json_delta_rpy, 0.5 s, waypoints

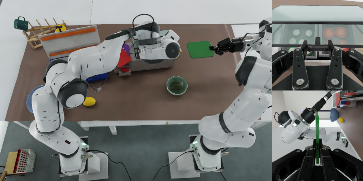R 448 -405 302, -12 99 0, 0 0 -100, 7. L 525 -111 249, 69 9 -72, 12 -99 -1, 43. Camera -230 27 1163, 44 -1 -90, -2 -100 0

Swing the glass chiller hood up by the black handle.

{"right": {"position": {"x": 0.1, "y": 0.0, "z": -0.1}, "grip": 0.00}, "left": {"position": {"x": 67.7, "y": 6.5, "z": 53.5}, "rotation": {"roll": 0.8, "pitch": -8.6, "yaw": -0.8}, "grip": 0.03}}
